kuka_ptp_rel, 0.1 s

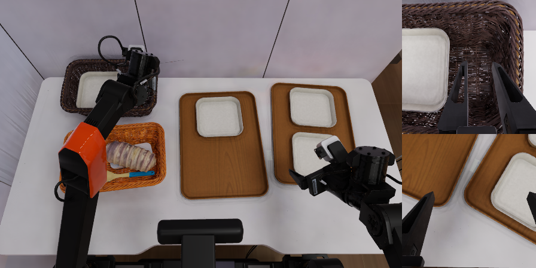R joints 3 67 -59 36 17 -17, 246 -273 184, 65 30 -69, 42 -91 0, 93. L joints -24 131 -131 42 27 -13, 537 182 150, 74 15 -66, 8 -99 -14, 25. Camera -1 3 860, 44 -1 -90, -1 -100 1

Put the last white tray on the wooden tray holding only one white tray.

R: GRIP(93.8)
L: PTP_REL {A1 0.86, A2 0.17, A3 0.42, A4 -0.24, A5 0.25, A6 1.45}
L: GRIP(25.6)
